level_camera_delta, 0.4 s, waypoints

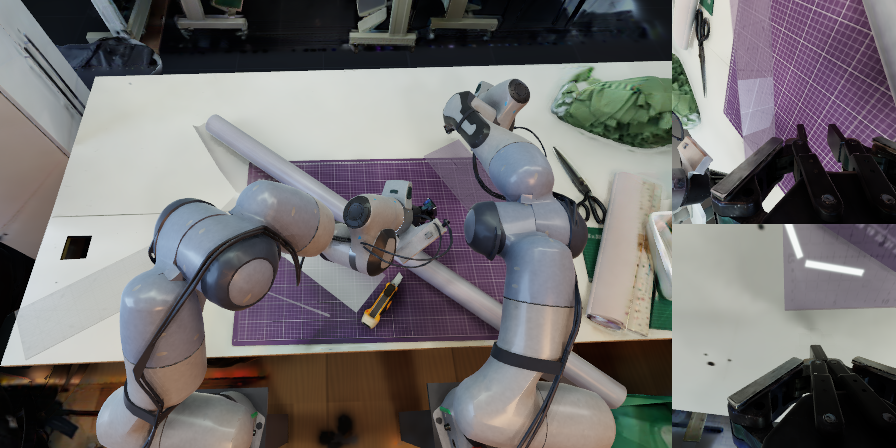R 387 1011 871, -23 89 40, -88 -1 -48, 0. L 254 941 485, 62 72 31, -63 69 -35, 28. Camera 1056, 0 89 45, 100 0 0

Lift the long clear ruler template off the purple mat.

R498509495499500500500 L501500499500500500499
